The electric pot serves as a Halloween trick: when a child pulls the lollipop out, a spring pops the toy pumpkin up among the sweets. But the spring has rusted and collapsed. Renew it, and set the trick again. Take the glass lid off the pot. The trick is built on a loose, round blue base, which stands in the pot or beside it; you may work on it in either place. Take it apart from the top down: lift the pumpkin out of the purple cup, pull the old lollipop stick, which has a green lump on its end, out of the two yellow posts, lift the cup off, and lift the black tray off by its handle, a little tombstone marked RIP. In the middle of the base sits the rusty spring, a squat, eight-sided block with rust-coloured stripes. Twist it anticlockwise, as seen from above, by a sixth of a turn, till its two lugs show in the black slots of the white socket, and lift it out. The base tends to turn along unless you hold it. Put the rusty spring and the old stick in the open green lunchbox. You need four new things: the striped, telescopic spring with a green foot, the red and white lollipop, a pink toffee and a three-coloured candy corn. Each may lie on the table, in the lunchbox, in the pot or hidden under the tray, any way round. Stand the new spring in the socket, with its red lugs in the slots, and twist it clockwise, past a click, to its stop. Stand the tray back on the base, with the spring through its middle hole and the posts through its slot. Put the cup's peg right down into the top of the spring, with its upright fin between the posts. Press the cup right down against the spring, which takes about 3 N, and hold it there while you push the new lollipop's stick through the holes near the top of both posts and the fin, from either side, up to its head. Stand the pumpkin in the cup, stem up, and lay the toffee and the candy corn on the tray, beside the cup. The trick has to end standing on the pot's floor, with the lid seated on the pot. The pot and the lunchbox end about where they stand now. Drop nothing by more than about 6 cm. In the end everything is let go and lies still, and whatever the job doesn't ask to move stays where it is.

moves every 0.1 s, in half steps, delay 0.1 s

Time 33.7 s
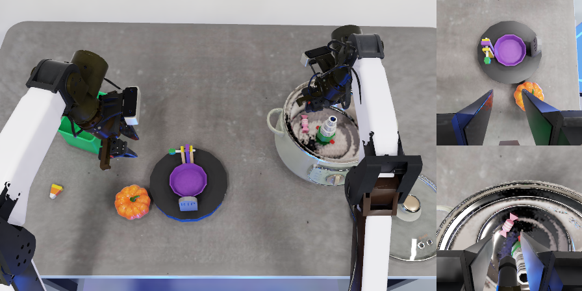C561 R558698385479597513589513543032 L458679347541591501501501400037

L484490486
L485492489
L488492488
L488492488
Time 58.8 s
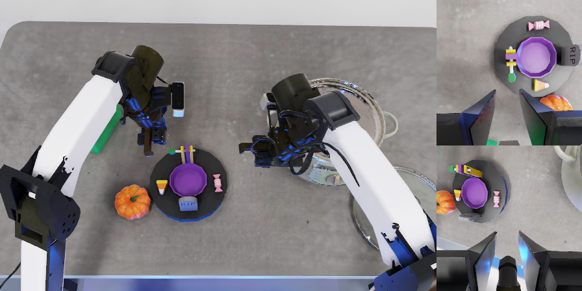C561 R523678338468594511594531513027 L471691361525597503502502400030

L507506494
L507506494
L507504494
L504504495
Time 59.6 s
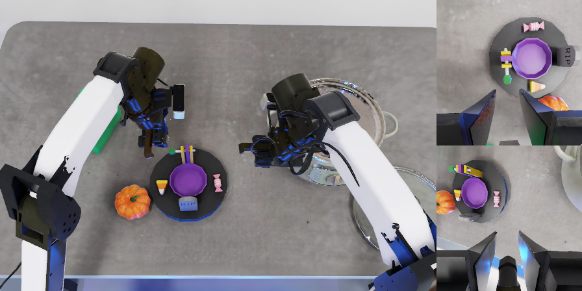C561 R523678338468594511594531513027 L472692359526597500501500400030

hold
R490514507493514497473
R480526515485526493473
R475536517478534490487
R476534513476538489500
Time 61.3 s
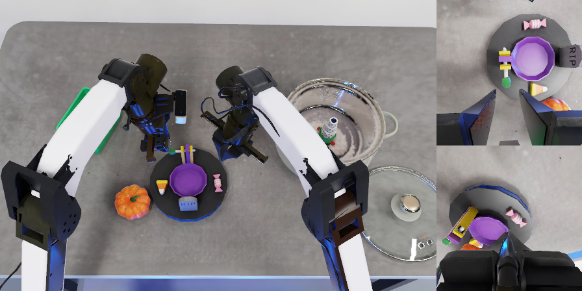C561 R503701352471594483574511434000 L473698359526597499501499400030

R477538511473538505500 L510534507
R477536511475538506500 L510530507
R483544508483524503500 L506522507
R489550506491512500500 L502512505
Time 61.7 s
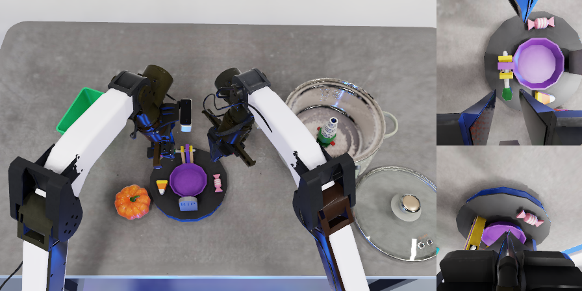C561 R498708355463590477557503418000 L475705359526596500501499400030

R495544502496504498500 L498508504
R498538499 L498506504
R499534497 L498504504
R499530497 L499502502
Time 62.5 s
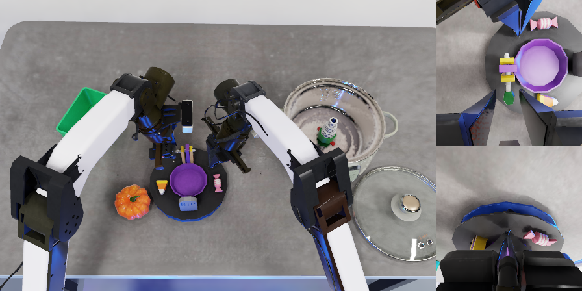C561 R497717356461589478555503416000 L475706360526596500502500400030

R503520495
R503520495 L497500501499498502470
R503524495 L497500501500498500470
R503524495 L500500500500498500484
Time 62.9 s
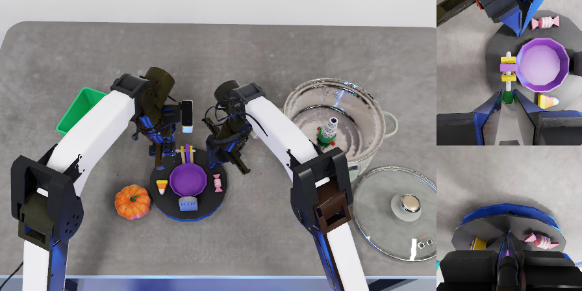C561 R497718356460589477554503416000 L475706360526597501503500400015

R504524495496500494500 L500500500500500500487
R506524496497500492500 L500500500500500500487
R506524496497500492500 L500500500500500500487
R506524496497500492500
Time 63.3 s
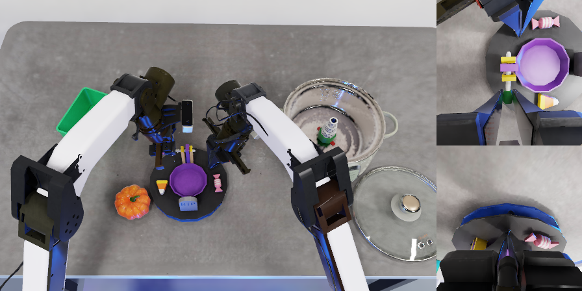C561 R497718356459588477554503416000 L475706360526597501503500400014

R506524496497500492500
R506522496499500493500
R506522496499500493500
R505522498499500493500
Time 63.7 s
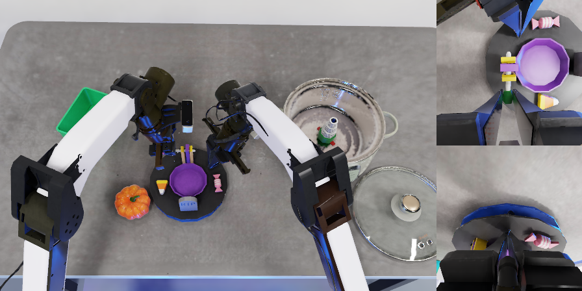C561 R497718356459588477554503416000 L475706360526597501503500400014

R506522496499500493500
R506522496499500493500
R505522498499498493500 L485500500
R506522496497498492500 L468500498
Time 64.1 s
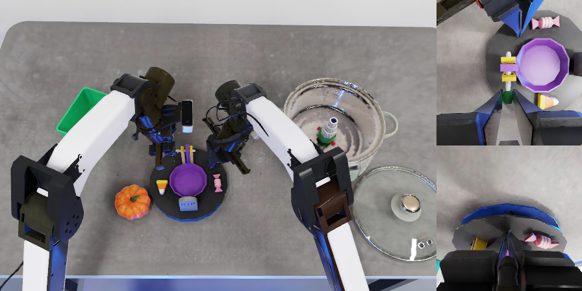C561 R497718356459588477554503416000 L475706360526597501503500400014

R506522496499500493500 L459500498
R506522496499500493500 L463498498
R505522498499500493500 L474498499
R506522496499498493500 L485498500
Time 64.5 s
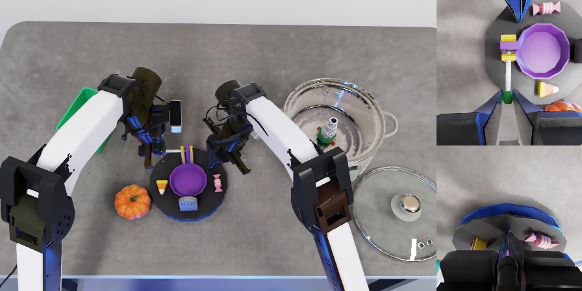C561 R497718356459588477554503416000 L469706360526597500504499400014

R506522496499498493500 L487498499
R506522496499500493500 L486496498
R506522496497500492500 L483496499
R506522496499500493500 L485494500
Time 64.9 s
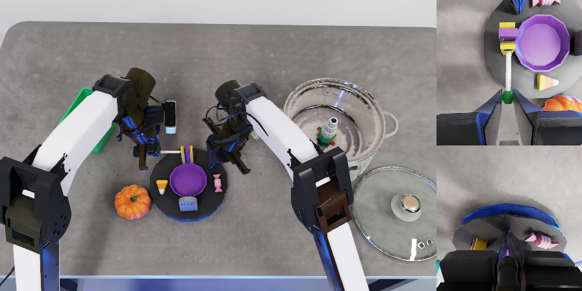C561 R497718356459588477554503416000 L466707359526597500504499400014

R506522496499498493500 L485494500
R505522498499498493500 L491494500
R506522496497500492500 L497496501
R506522496499500493500 L500496500
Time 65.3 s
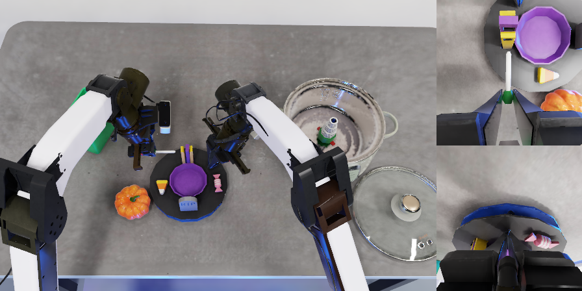C561 R497718356459588477554503416000 L463707360525597500504499400014

R506522496499500493500 L501496498
R506522496499498493500 L501494498
R506522496499498493500 L502494501
R506522496499500493500 L502496501
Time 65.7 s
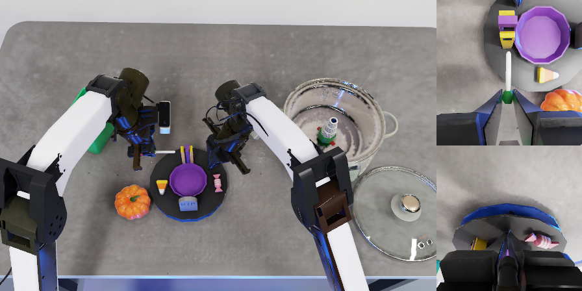C561 R497718356459588477554503416000 L463707359525597500504499400014

R506522496497500492500
R506522496499500493500
R506522496499498493500
R505522498499498493500
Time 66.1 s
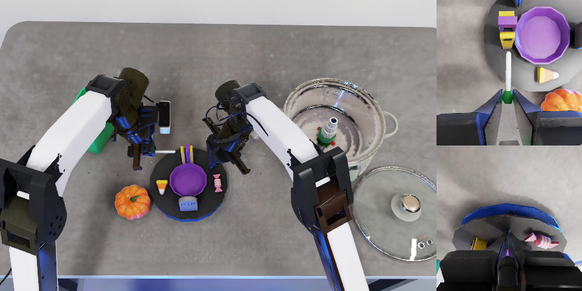C561 R497718356459588477554503416000 L463706359526597500503500400014

R506522496497500492500
R506522496499500493500
R506522496499500493500
R506496496499498493500 L483494508500484500490
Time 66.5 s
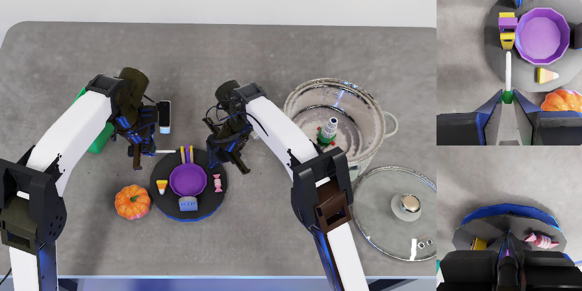C561 R497718356459588477554503416000 L463706360526597501503500400014

R508470497499498493500 L469490514499468497490
R515446492498500495500 L463490518499460497490
R520428485 L468494516500462496490
R520438485 L479496512501470498490
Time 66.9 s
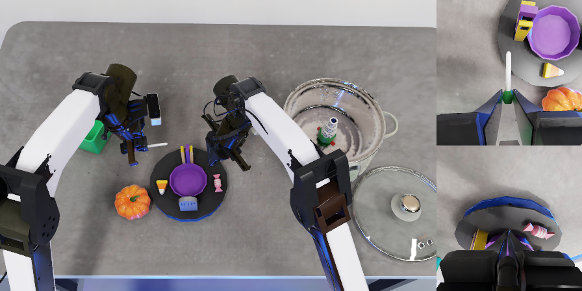C561 R497713355462589477554502416000 L458704362527596505520500402014

R529440485 L481496513501472498490
R536440479 L478496514501472498490
R544432476 L471496515501470498490
R531450481 L480498510500480500490
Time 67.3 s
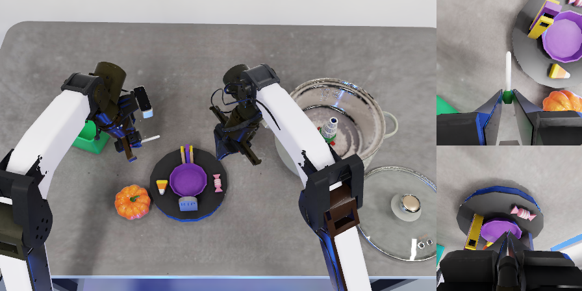C561 R503701353462589477554501416000 L454703364527596510537499407014

R542474476 L479496512502480501490
R558490470 L473496516502476501490
R573486472 L464492521502470501490
R547488484 L475496515502478501490
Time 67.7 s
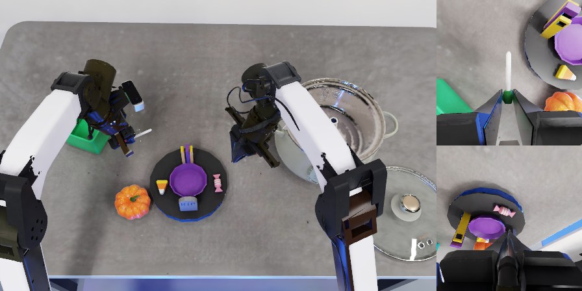C561 R512697348462589476553500415000 L450701366527595514550499413014

R544492481 L478496514502480501490
R557496472 L475494515504476500490
R572494469 L470494517503470499490
R549494481 L478496514502478501490
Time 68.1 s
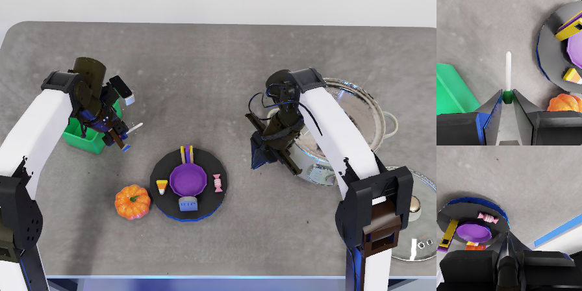C561 R523696344462589476553500415000 L445700368525595518561499421014

R519494491 L473496516502472501490
R502494496 L463490523504464502490
R499494497 L454486527504456500490
R499494497 L452488526504454500490
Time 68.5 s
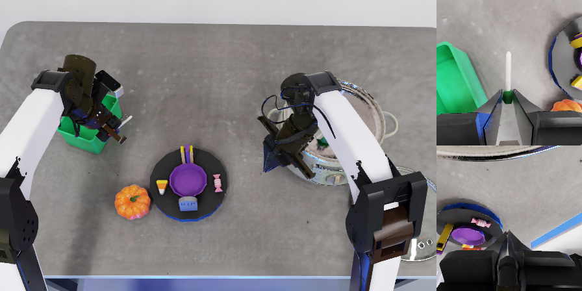C561 R527696343462589476554500416000 L440699370522595522575498434014

R500494496 L450486527504454500490
R500494496 L448484531506454501490
R499496497 L449484529506454501490
L453486529506454501490
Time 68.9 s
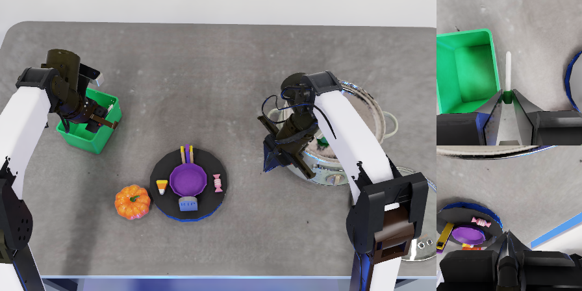C561 R527696343462590477554501416000 L431696374516594529590498456014

L471492520504470502490
L474496519504472502490
L473498516504470502490
L470498517504468502490
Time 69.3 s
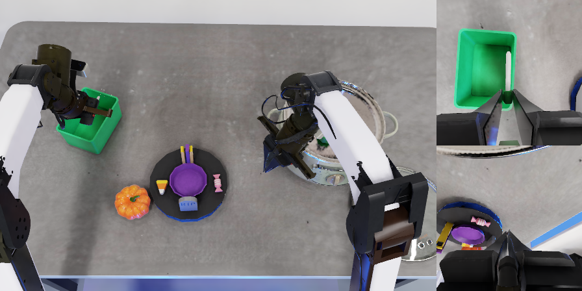C561 R527695342462589476554501416000 L426694377511594533597498475014

L474496519504474502490
L477498516503478504490
L478500514503480504490
L479500512501482503490
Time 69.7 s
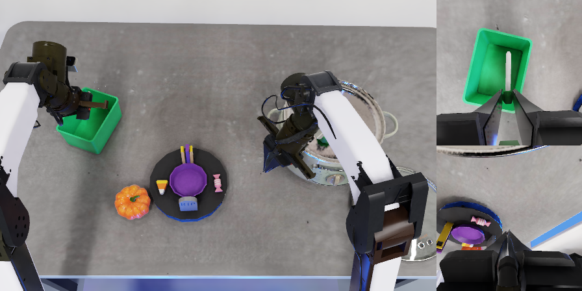C561 R527695342462589476554501416000 L423693379506593536599498489014

L479500512501482503490
L480502510501484503490
L484504506500488504490
L489504506500494504490
